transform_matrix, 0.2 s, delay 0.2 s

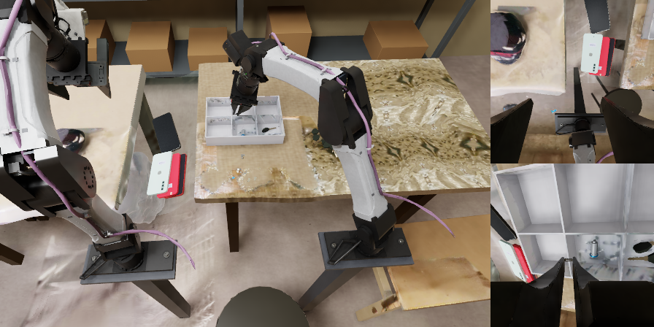R 410 17 89, 36 21 -91, -12 -96 -26, 10. L 278 349 304, 47 2 -88, 2 -100 -1, 87. Camera -240 40 777, 55 -4 -83, -6 -100 1
right matrix: 0.926 -0.123 0.357 0.410 -0.206 -0.957 0.206 0.017 0.316 -0.264 -0.911 0.089; gripper: 0.010
left matrix: 0.881 0.019 0.473 0.278 0.012 -1.000 0.017 0.349 0.473 -0.009 -0.881 0.304; gripper: 0.087

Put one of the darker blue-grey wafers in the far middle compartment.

right matrix: 0.911 -0.098 0.400 0.477 -0.208 -0.948 0.240 -0.005 0.356 -0.302 -0.884 0.098; gripper: 0.003
left matrix: 0.880 0.018 0.474 0.278 0.011 -1.000 0.017 0.349 0.474 -0.009 -0.880 0.304
